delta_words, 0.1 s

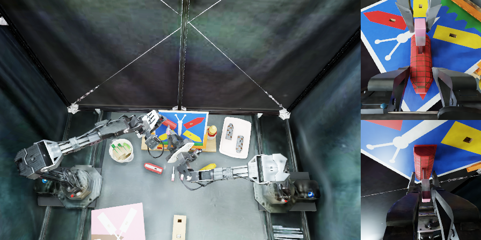R -19 1017 423, -39 11 92, -57 75 -33, 12. L -53 1015 480, 63 67 38, -60 74 -31, 31. Camera 1244, 2 90 43, 100 -3 0

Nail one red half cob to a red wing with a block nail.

R down 3 away 6 tipaway 0 close 12 L right 0 close 31
